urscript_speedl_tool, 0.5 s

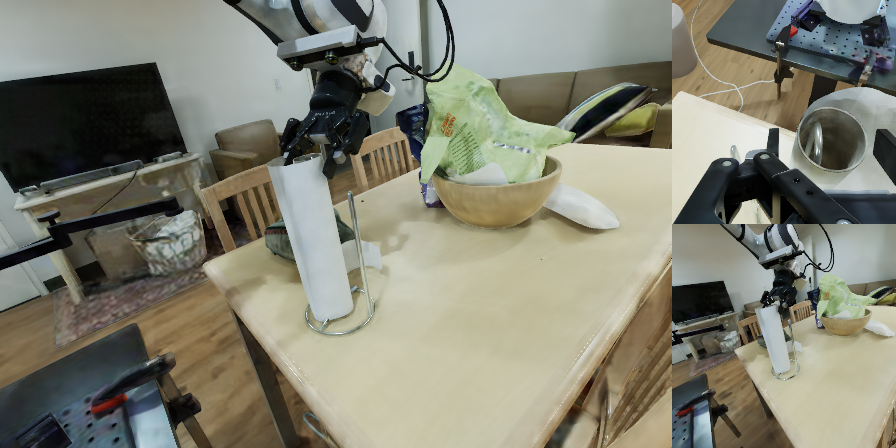R -66 135 475, -41 61 -67, -86 -1 52, 71. Camera 396, -7 43 90, 99 16 0

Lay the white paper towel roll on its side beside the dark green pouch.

speedl(in_tool([-0.002, -0.001, -0.002, 0.00, 0.00, 0.00]), a=5)
rq_move(235)
